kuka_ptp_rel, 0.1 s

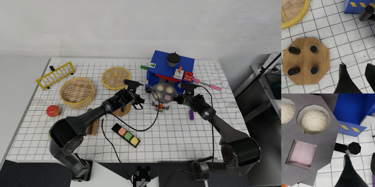R joints 15 82 -51 -19 31 31, 358 -245 151, 57 -3 -82, -5 -100 0, 31. L joints -44 96 -77 21 48 -39, 341 46 177, 49 -12 -86, -27 -96 -1, 31. Camera -104 22 910, 55 -2 -84, 0 -100 2

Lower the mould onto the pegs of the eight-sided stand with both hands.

R: GRIP(32.0)
L: PTP_REL {A1 0.16, A2 5.67, A3 -7.73, A4 -0.98, A5 1.71, A6 1.71}
L: GRIP(32.1)
